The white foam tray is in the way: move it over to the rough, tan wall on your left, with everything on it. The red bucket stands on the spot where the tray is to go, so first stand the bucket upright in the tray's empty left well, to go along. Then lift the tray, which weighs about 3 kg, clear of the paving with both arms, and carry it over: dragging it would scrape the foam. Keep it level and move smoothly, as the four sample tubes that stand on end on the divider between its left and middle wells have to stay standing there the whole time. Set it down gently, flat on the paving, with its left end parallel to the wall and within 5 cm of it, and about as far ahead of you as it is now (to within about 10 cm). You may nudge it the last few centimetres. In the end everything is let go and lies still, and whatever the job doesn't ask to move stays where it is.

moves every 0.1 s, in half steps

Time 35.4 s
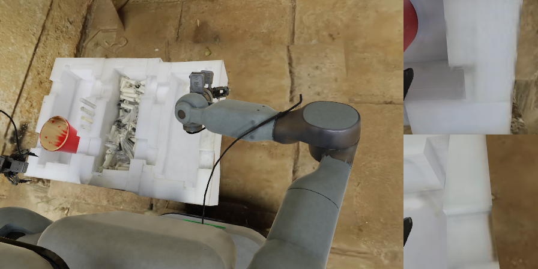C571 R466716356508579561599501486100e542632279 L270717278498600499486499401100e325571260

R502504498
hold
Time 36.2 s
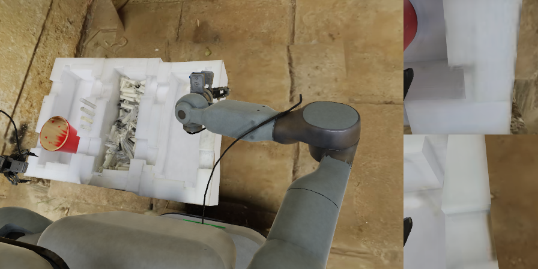C571 R467717356508579561599501485100e542632279 L270717278498600499486499401100e325571260

hold
hold
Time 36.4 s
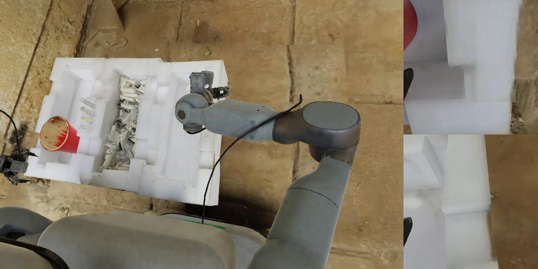C571 R467717356509579561599500485100e542632279 L270717278497600499486499401100e325571260

hold
hold
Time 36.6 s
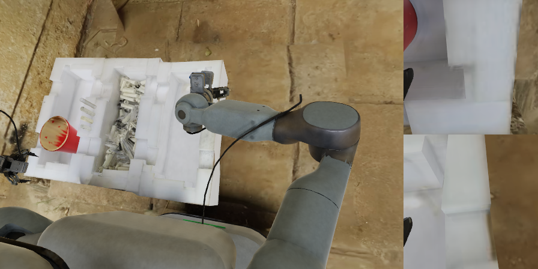C571 R467717356509579561599500485100e542632279 L270717278497600499486499401100e325571260

done
